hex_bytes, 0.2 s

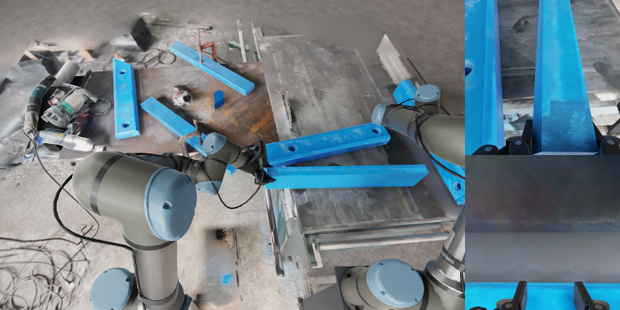R 825 962 728, 41 91 4, -8 -1 100, 48. L 139 908 517, 71 71 2, 3 0 -100, 50. Camera 995, -1 83 56, 100 1 0

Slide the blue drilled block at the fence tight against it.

7D57FD813800800800747800800800800800800E12
